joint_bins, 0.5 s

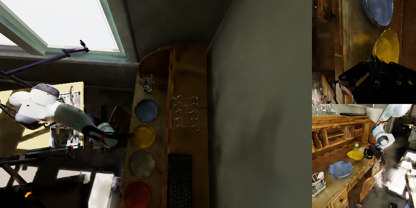R joints -15 26 -10 -130 120 149 -40, 550 -210 63, 68 13 -72, 73 -18 66, 3. Camera 739 -320 1270, 3 28 -96, 99 -13 0

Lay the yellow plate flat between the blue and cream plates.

128 137 127 132 135 123 120 0
